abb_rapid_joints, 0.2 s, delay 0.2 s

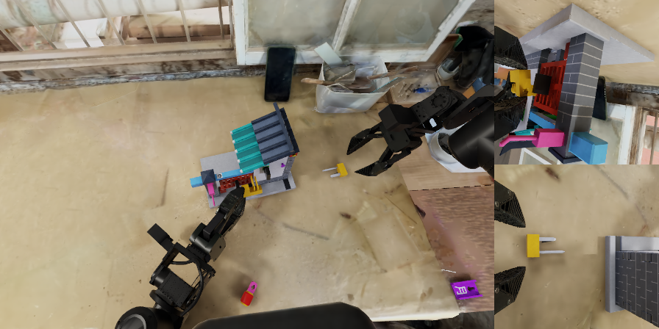R joints -58 -67 61 -90 -18 6 79, 446 -288 43, -9 49 -87, 98 17 0, 51. L joints 16 45 -39 -136 115 -18 3, 369 10 74, 79 -61 -10, 17 5 98, 35. Camera 164 16 718, 40 -3 -91, -7 -100 0
T_ROB_R: MoveAbsJ [-58.0,-66.6,61.1,-90.0,-18.4,6.0,79.4], vmax, fine, tool0;
T_ROB_R: g_MoveTo 51.5;
T_ROB_L: MoveAbsJ [16.4,45.1,-38.9,-135.9,115.1,-17.9,2.8], vmax, fine, tool0;
T_ROB_L: g_MoveTo 34.8;

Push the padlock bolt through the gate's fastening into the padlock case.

T_ROB_R: MoveAbsJ [-56.1,-65.4,62.2,-90.9,-17.4,6.6,76.3], vmax, fine, tool0;
T_ROB_R: g_MoveTo 51.7;
T_ROB_L: g_MoveTo 19.6;
